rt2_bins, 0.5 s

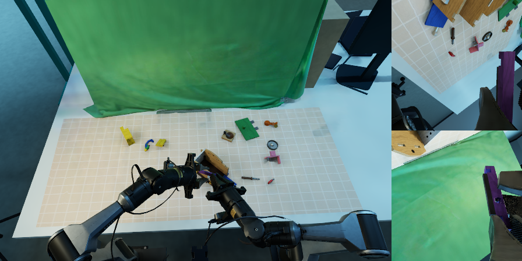R 203 -24 273, 85 44 -29, -27 84 47, 11. L 230 12 250, 36 -67 -65, 83 -9 55, 31. Camera -112 33 1027, 56 0 -83, -2 -100 -2

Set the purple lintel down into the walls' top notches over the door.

0 128 128 128 128 128 128 255 132 120 121 128 128 128 173
